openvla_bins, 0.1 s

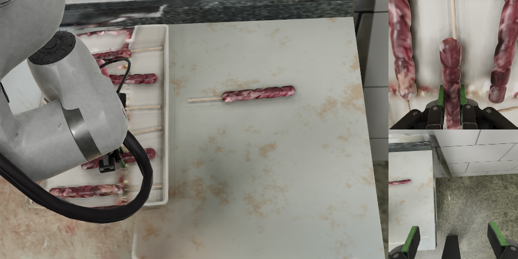R 376 -167 394, 13 1 99, 99 0 -13, 91. L -148 55 953, 13 49 86, -12 -86 50, 20. Camera 856, -12 -49 -86

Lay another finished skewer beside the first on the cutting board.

128 128 128 128 128 128 255 128 120 116 128 128 128 1
